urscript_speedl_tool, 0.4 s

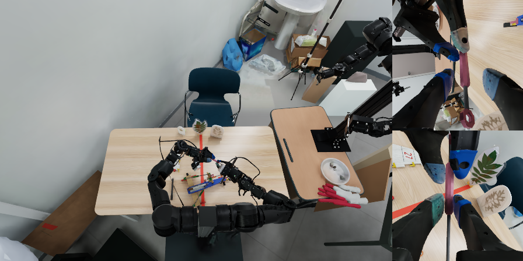R 127 1088 417, -65 33 68, 51 -47 72, 9. L 99 1085 434, 89 43 -16, -44 89 -8, 33. Camera 1329, 1 87 50, 100 -1 0

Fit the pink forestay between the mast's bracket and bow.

speedl(in_tool([0.001, 0.000, 0.000, 0.00, 0.00, 0.00]), a=5) # right
rq_move(255) # right
speedl(in_tool([0.001, 0.001, 0.001, -0.01, 0.01, 0.01]), a=5) # left
rq_move(255) # left
